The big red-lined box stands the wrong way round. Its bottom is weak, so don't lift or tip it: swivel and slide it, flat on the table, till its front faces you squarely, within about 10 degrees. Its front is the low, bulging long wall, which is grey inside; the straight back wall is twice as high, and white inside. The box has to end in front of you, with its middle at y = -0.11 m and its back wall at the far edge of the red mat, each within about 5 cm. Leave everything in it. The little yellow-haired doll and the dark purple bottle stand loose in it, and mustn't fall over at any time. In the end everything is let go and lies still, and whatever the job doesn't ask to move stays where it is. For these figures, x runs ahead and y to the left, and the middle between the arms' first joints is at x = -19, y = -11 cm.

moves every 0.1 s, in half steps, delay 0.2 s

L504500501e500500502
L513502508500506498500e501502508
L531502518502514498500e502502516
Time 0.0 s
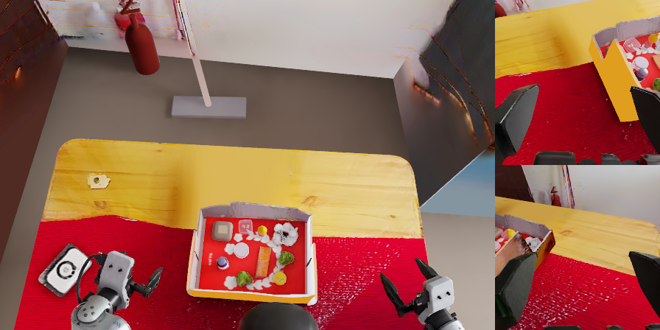C564 R582722297462528588592511537082e572729230 L447723301534558574591497460082e442723240

L550504526504520498500e503504522
L569504531503528496500e506504529
L587504535505534495500e507504537
L604502537505540495500e508502543
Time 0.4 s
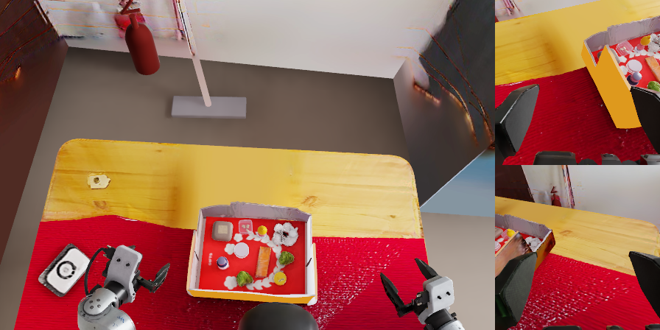C564 R582722297462528588592511537082e572729230 L453724304541556572588496453082e442723243

L617500533505546495500e510498549
L630496526505550495500e511496555
L639494516506550497500e513492557
L648494503506552497500e516488558
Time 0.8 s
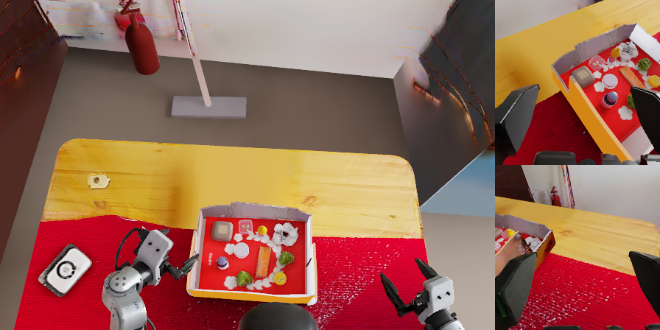C564 R582722297462528588592511537082e572729230 L468723310556553564577496436082e444723250

L650494489506554499500e518484558
L648494473504554499500e520480558
L642494459502552502500e520474560
L632500447501548504500e522470558
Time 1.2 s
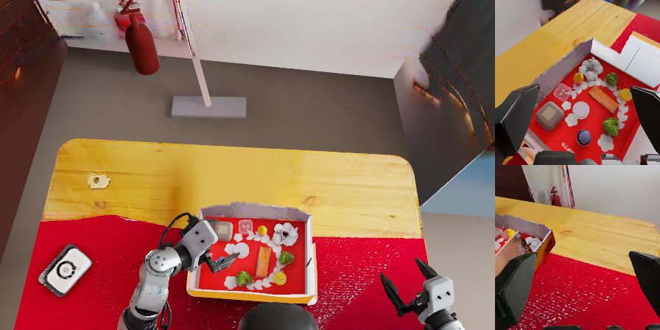C564 R582722297462528588592511537082e572729230 L495721312575549544551500414082e447721262

L619506436497546506500e523466553
L602512430495540511500e523464550
L584518429494536513500e522460546
L567524427492532517500e522460542
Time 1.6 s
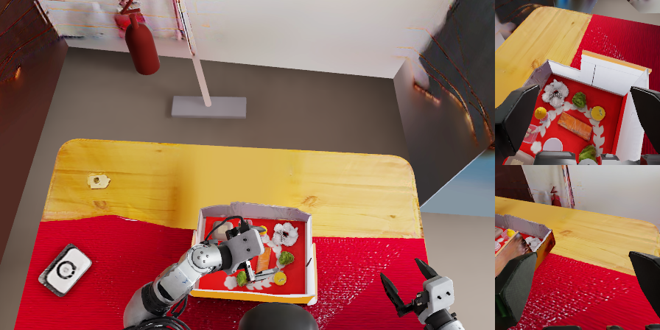C564 R582722297462528588592511537082e572729230 L517721304582552523525504403082e451715272

L550530433490526519500e521460536
L535532441491518521500e520460532
L521532447493514521500e519462526
L510530456493510521500e517464522
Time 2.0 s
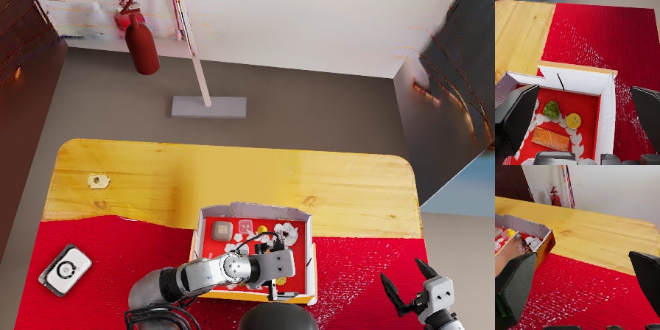C564 R582722297462528588592511537082e572729230 L528724294579560508508503400082e454709279

L504528465495506521500e514466518
L499524474494504519500e514470514
L497518480496502517500e512474513
L496512486497500510500e509480509
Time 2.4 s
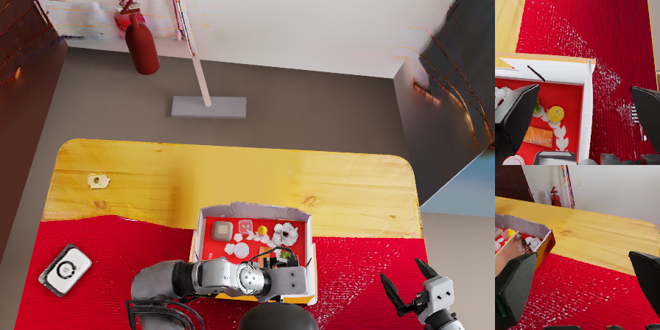C564 R582722297462528588592511537082e572729230 L530731286570571501500501400082e457702283

L499504492499500506500e507486505
L502498498e502492504
L504492501
L506490501
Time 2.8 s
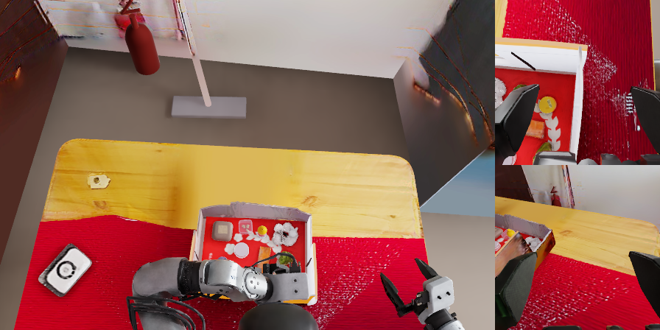C564 R582722297462528588592511537082e572729230 L528735283563578499500498400082e458699284

L506488503
L506490503
L506492503
L504494501
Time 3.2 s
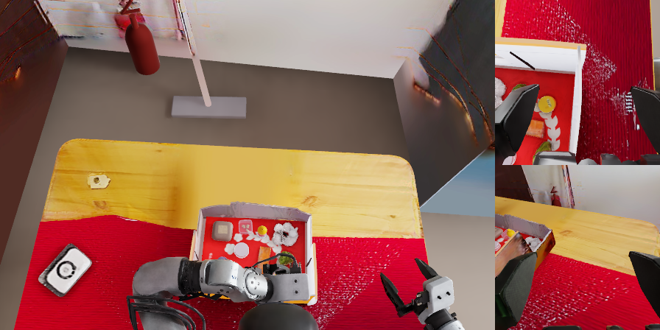C564 R582722297462528588592511537082e572729230 L528735282563578499499499400082e459699284

L502496502
hold
hold
hold
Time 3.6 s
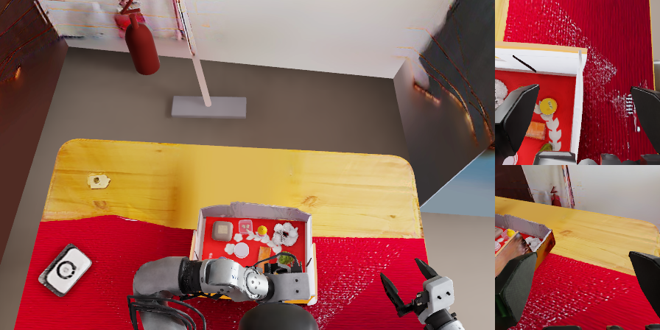C564 R582722297462528588592511537082e572729230 L529734283564577499499499400082e459699285

L504518503500500500460
L509534505500500500460
L511544507500500500460
L509538505502500500476
L507532505502500500489
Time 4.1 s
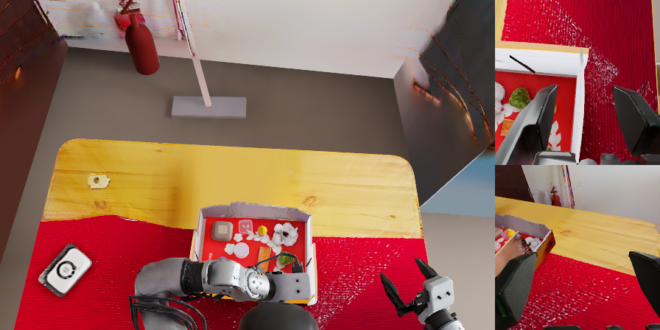C564 R582722297462528588592511537082e572729230 L530737283564577499500499400043e459701284

L504526501
L504522499
L504516499
L502516498
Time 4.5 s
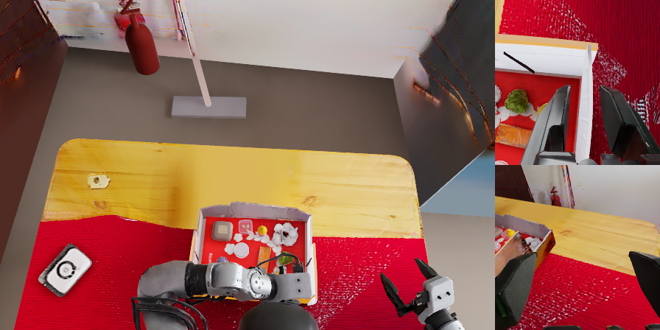C564 R582722297462528588592511537082e572729230 L531741284564577500501499400026e460704284

L500516498
L499518496
L500516498
L499512496
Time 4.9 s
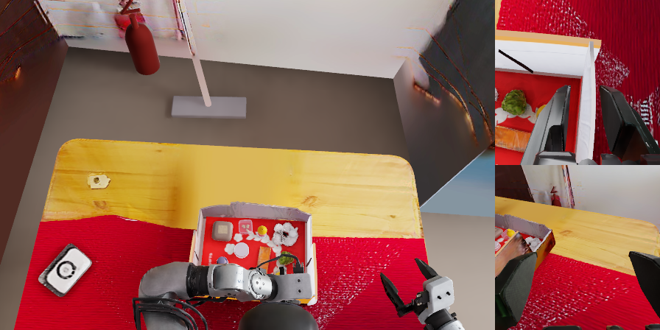C564 R582722297462528588592511537082e572729230 L532744285564577500501499400026e460706283

L499508496
L499506496
L499504496
L499504496
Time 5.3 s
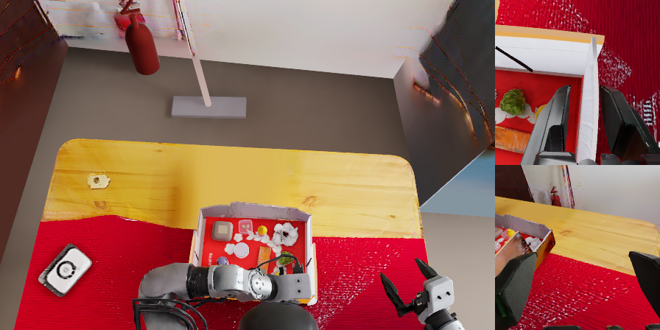C564 R582722297462528588592511537082e572729230 L531745285564577500501500400026e460706283

L499504496
L499504496
L499502496
hold
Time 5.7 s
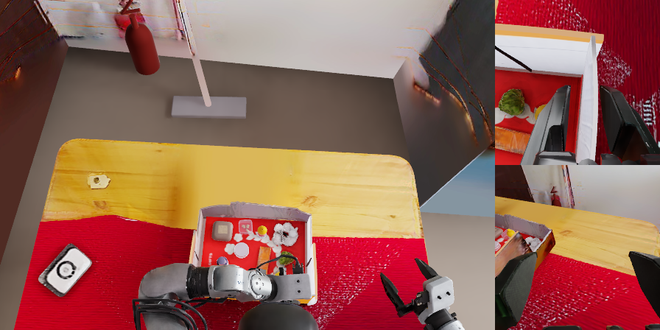C564 R582722297462528588592511537082e572729230 L531746285564577500501499400026e460707283

hold
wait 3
L502500500500498502480
L504500501500498502480
L504500503498494502492
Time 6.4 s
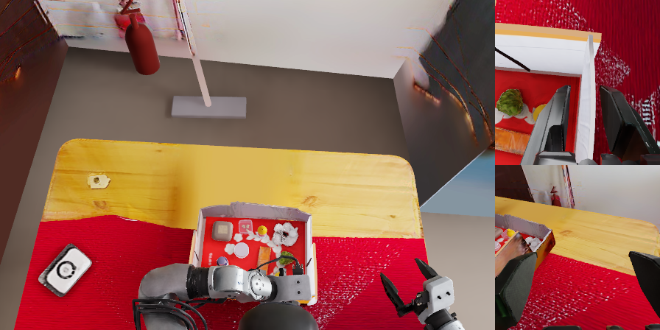C564 R582722297462528588592511537082e572729230 L531746284564577499500499400026e460707283

L505498509500490500500
L510498513500486500500
L512498515500482500500
L516496516500478500500
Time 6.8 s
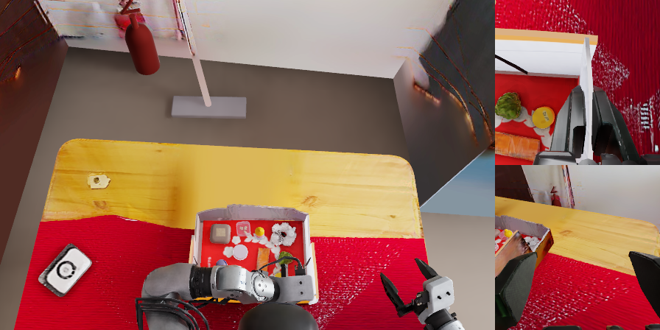C564 R582722297462528588592511537082e572729230 L533746284564577501503499400004e462707283

L516496516500476500500
L519496520500474500500
L519498522500472500500
L519498526500470500500
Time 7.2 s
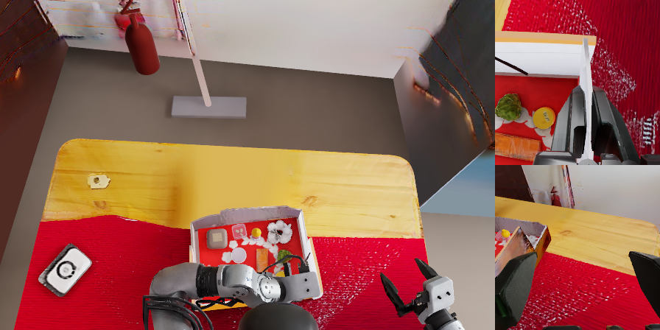C564 R582722297462528588592511537082e572729230 L536746286563577509514500401004e465709284

L520498530500468500500
L518498534498466500500
L518498534498466500500
L517500536500466500500
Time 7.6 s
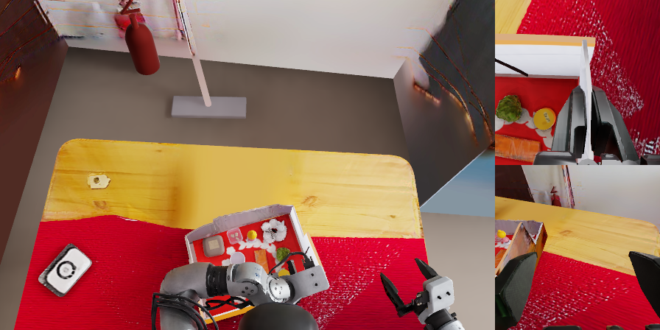C564 R582722297462528588592511537082e572729230 L540745290561577519530500405003e470711284

L515500536500466500500e529522492
L511500539500466500500e529522490
L507498541500466500500
L504500546500466502500
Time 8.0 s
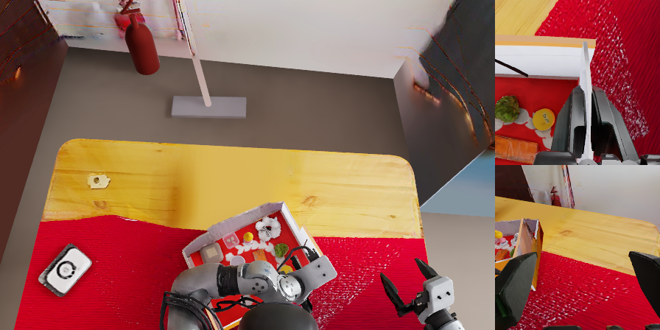C564 R582722297462528588592511537082e572729230 L544745295556577530548499412004e475713284

L502500546500464500500
L500500546500464500500
L498500547502466502500e527516488
L496500547502466502500e528518486
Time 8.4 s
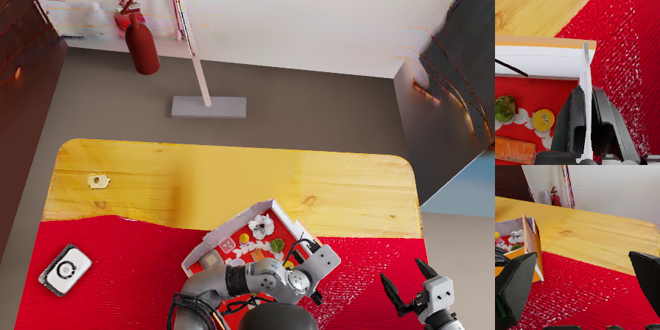C564 R582722297462528588592511537082e572729230 L545745301550577540563499423004e480716283

L492500549502466502500
L487500552502464502500
L486500550502464502500
L484500550502464502500
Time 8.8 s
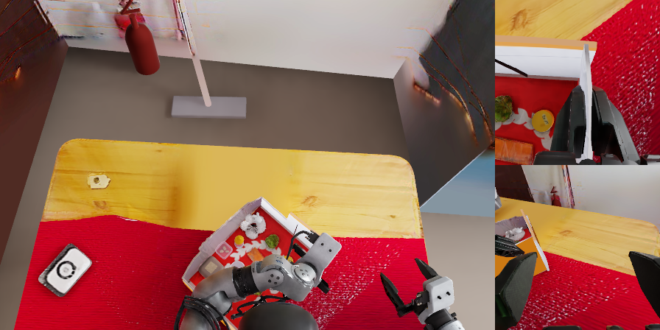C564 R582722297462528588592511537082e572729230 L546745307543577547575499434004e484718281

L482500551502464504500
L478500551502464504500e522500495
L476500549502464502500e520500495
L472498548502466502500
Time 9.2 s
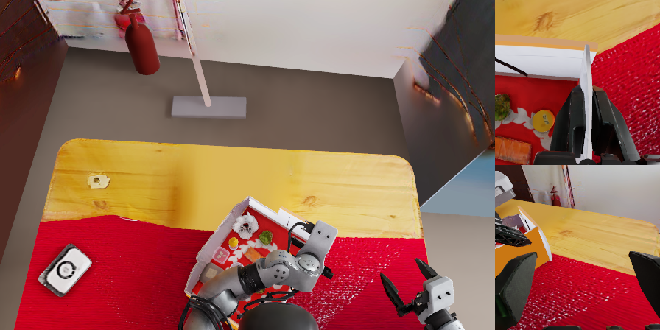C564 R582722297462528588592511537082e572729230 L544745315532577555588498452004e487717281

L472498546502466502500
L469498544502466504500
L467498545502466502500
L465498543502466502500
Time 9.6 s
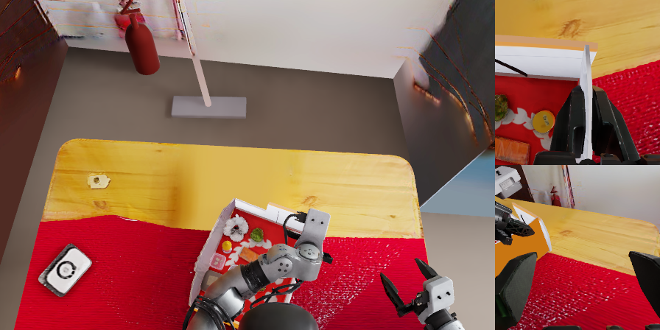C564 R582722297462528588592511537082e572729230 L541745323520577560595499469004e490717280

L463498541502466504500
L461498539502466504500
L458498538502466504500
L456498536502466502500
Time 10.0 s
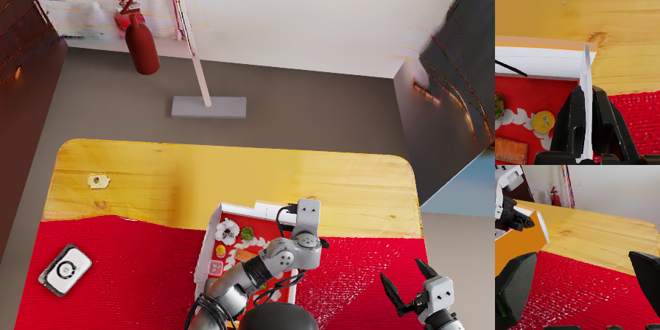C564 R582722297462528588592511537082e572729230 L536746329508578562599499488004e491715281

L454496534502466502500
L452496532502466504500
L450496531502466504500
L449496529502468504500
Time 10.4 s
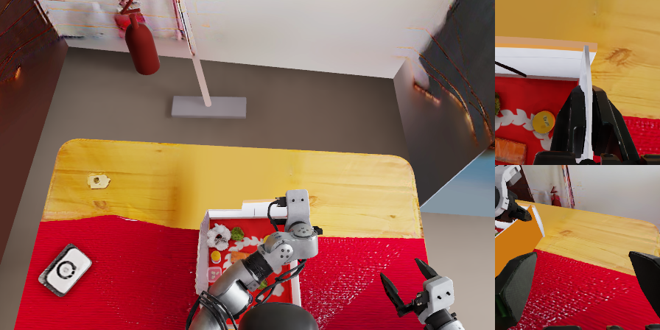C564 R582722297462528588592511537082e572729230 L529746335497578563600499507004e492714282

L449496527502468504500
L449494525502468504500
L446494521502470504500
L450494519502472504500
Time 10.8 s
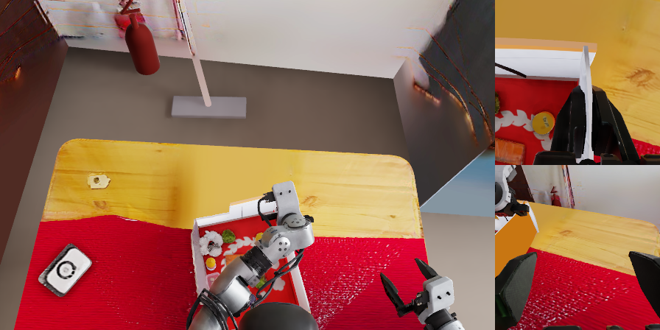C564 R582722297462528588592511537082e572729230 L522746339485578561597499525004e492712282

L456494516502476504500
L467494512502482504500
L471492510502486504500
L473492510505486505500
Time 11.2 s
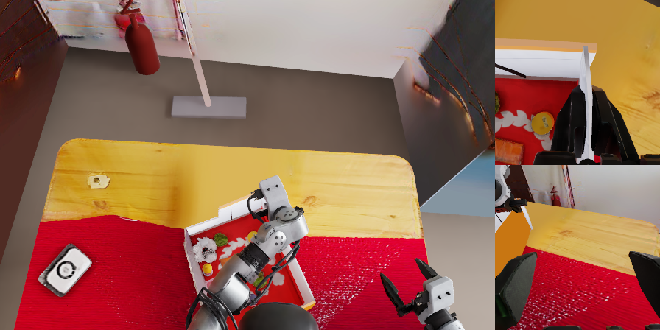C564 R582722297462528588592511537082e572729230 L515746341477578558592499538004e492711283

L475492507505488505500
L481492507504490503500
L483492506502492504500
L483492506502492504500
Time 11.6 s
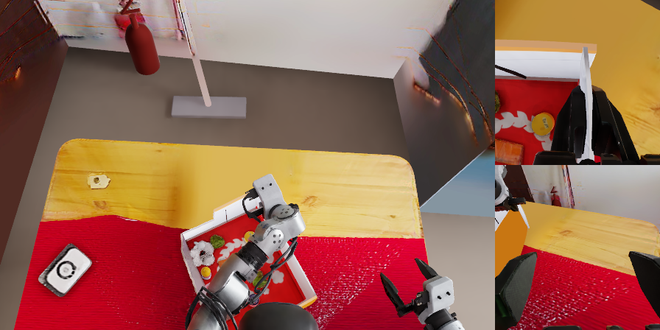C564 R582722297462528588592511537082e572729230 L511746342472578555589500546003e492711283

L483492506502492504500
L485492506504494503500
L483490506504494503500
L487490506504496503500
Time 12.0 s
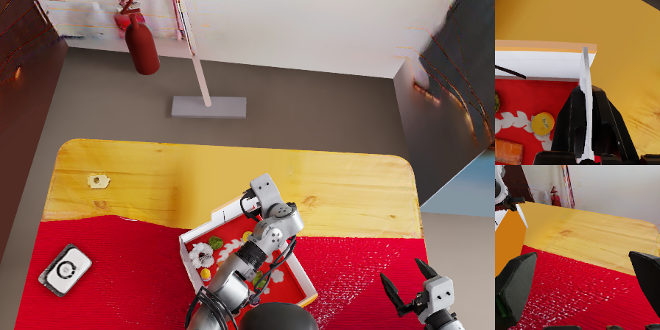C564 R582722297462528588592511537082e572729230 L510747342470579554587500549003e491711283

L493492505
L499492504
L499492504
L497492504
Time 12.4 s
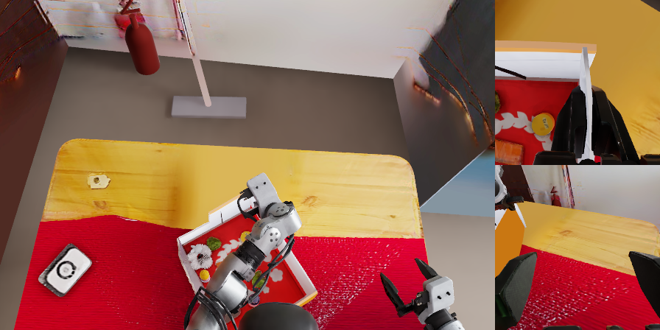C564 R582722297462528588592511537082e572729230 L508746343469578554586500551003e491711284

L499492504
L499492504
L499492504
L501494504
L500494502
L500496502
hold
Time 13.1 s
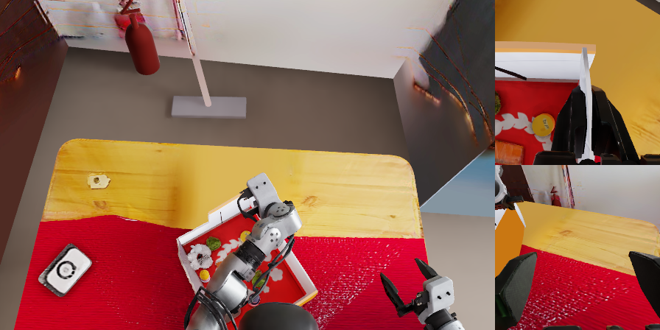C564 R582722297462528588592511537082e572729230 L508746343468578554586500551003e491711284

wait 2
L500496500500500500540
L500492500500500500540
L502490500506510501533
L502486500514518502513
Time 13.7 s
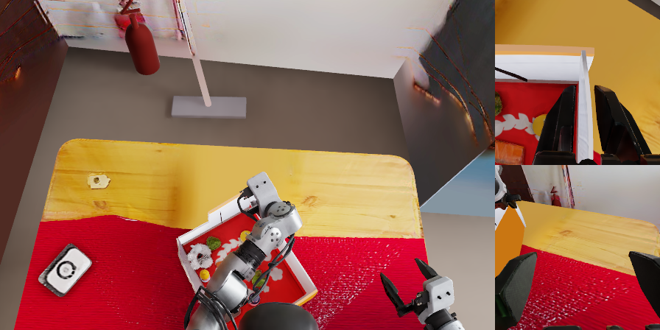C564 R582722297462528588592511537082e572729230 L508745343467577555586500551026e490711284

L494466497521528505500
L489446495525532507500
L473432491527534505500
L464432487525534503500
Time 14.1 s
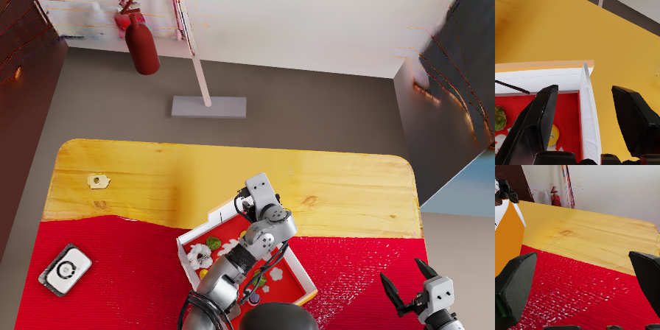C564 R582722297462528588592511537082e572729230 L505740344471569566591498542048e484714283

L450438484521532503500
L447444483518530502500
L441458481516528500500
L441464483516526498500
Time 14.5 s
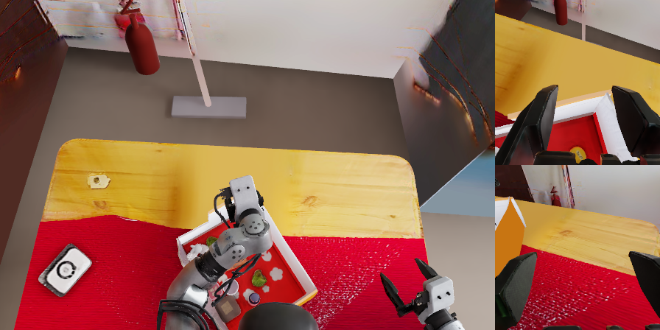C564 R582722297462528588592511537082e572729230 L496727343480556581597498525048e469716281

L464478488510518497500
L460484489510516497500
L444488489510518497500
L448490491508512499500
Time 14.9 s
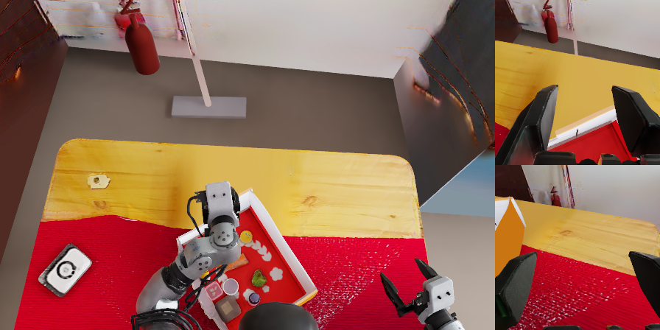C564 R582722297462528588592511537082e572729230 L486721341489548587599499513048e457715277

L455488492510514497500
L442492489512514496500
L441492494510508499500
L451482496512508496500
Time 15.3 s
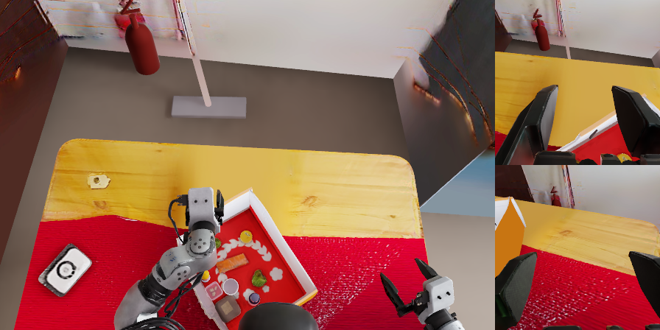C564 R582722297462528588592511537082e572729230 L477721339499543590600499501048e446713269

L449486496512508496500
L439492494510506499500
L462486499510504499500
L466486500508502499500
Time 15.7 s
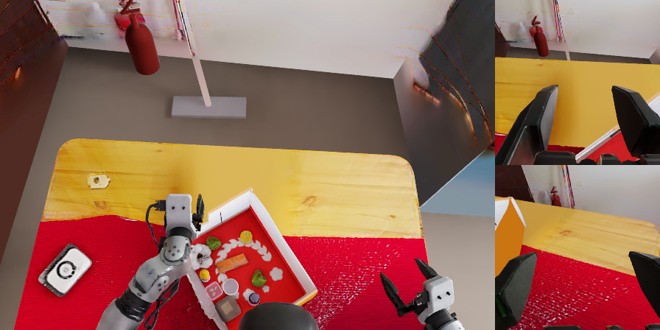C564 R582722297462528588592511537082e572729230 L468721337505539592600499495048e439710260

L464492499506502499500
L457496497
L464492501506500499500
L468492500506498499500
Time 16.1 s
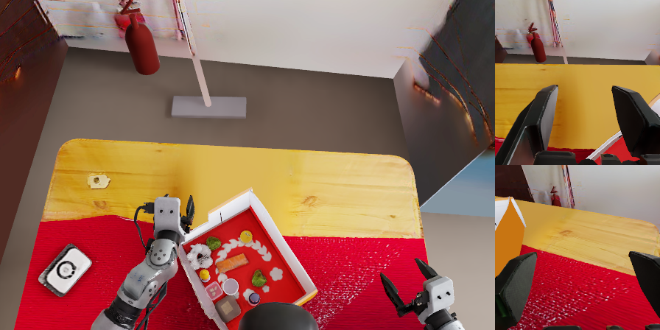C564 R582722297462528588592511537082e572729230 L464720336509536593600500491048e437709255

L470496500
L472496500504498499500
L472496500
L469496498
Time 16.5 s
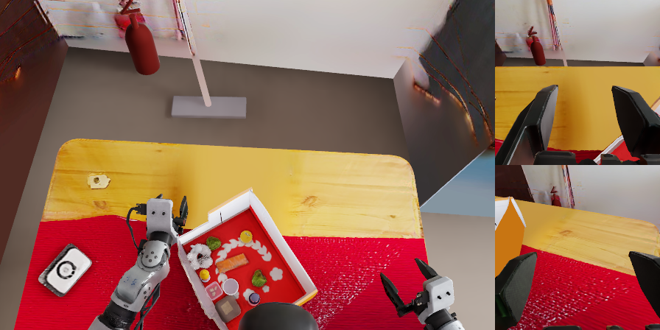C564 R582722297462528588592511537082e572729230 L461719336510534594599499489048e436708253

L474496499502498500500
L478496499
L482496500
L482498500
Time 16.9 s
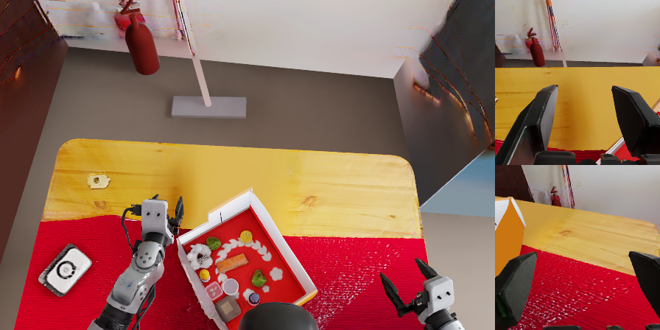C564 R582722297462528588592511537082e572729230 L459719336512533594599499488048e435707251

L484498500
L484498500
L490500499
L494500499
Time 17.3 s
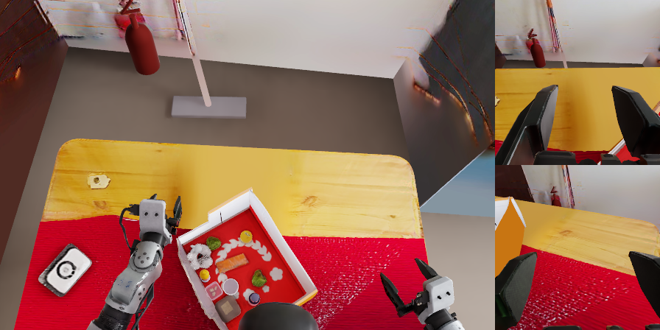C564 R582722297462528588592511537082e572729230 L458719336511532594599500488048e435707251

hold
hold
hold
hold
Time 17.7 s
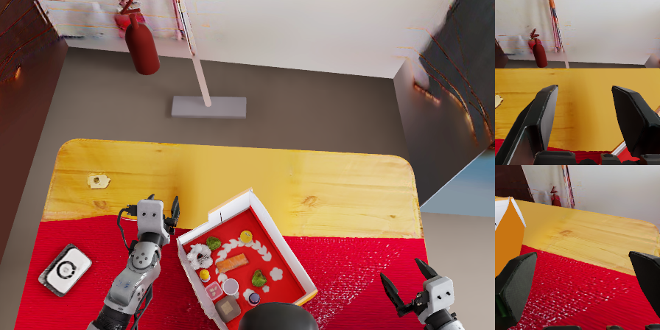C564 R582722297462528588592511537082e572729230 L456719336510532594599500489048e435707250

hold
R498500502e500500502
R491498511502498504500e501500508
R481496527505494509500e500502516
R469492540506492515500e501502524
R458490552507488519500e502502532
R445488560507486523500e501500538
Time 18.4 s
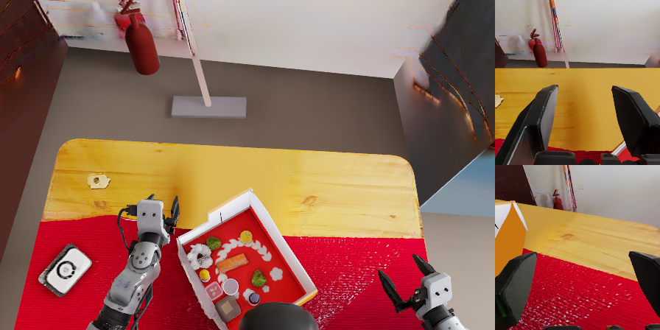C564 R580722300459525588591512539082e572730232 L456719336510532594599500489048e435707250

R434486567506484528500e500500544
R421484573504482530500e498498551
R409484574500478528500e499494557
R394486572495476527500e498490561
